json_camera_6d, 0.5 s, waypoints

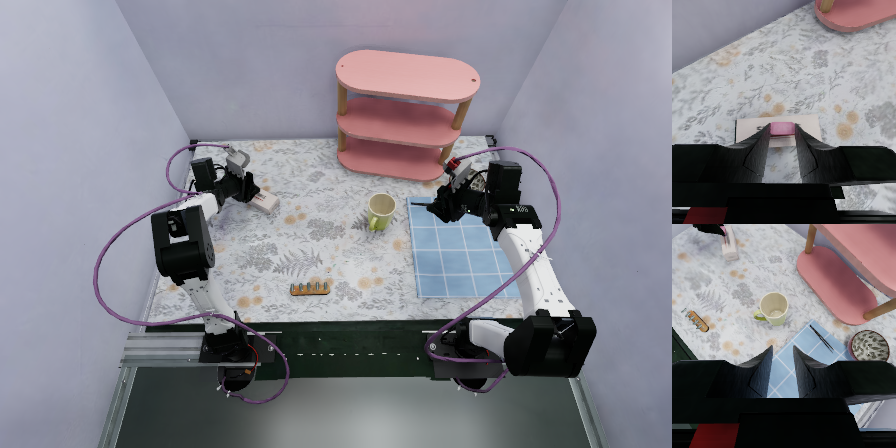R 255 -54 876, -62 -27 74, 70 -61 37, 31. L -269 -123 1091, 52 -40 75, 82 48 -32, 36. Camera 949, -1 -51 -86
{"right": {"position": [0.255, -0.054, 0.876], "rotation": [-0.345, -0.749, -0.565, 0.704, -0.605, 0.372], "gripper": 0.031}, "left": {"position": [-0.269, -0.123, 1.091], "rotation": [0.232, -0.783, -0.577, 0.820, 0.476, -0.317], "gripper": 0.036}}

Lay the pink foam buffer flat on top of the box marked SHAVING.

{"right": {"position": [0.255, -0.054, 0.876], "rotation": [-0.345, -0.750, -0.564, 0.703, -0.605, 0.374], "gripper": 0.030}, "left": {"position": [-0.277, -0.117, 1.106], "rotation": [0.234, -0.783, -0.576, 0.820, 0.477, -0.316], "gripper": 0.026}}
